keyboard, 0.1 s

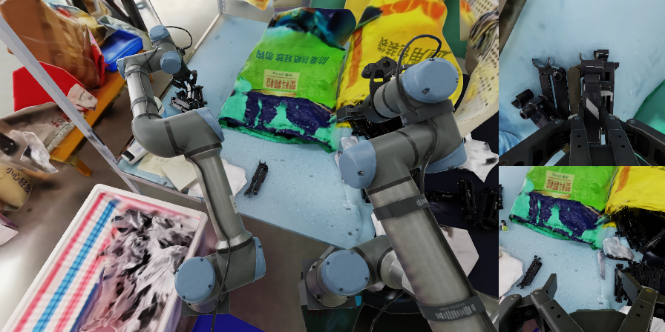R 293 591 507, -4 87 49, 100 1 6, 88. L -302 922 980, 18 98 7, 96 -19 21, 22. Camera 1013, -2 86 51, 100 2 0

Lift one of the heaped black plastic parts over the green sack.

L> x22
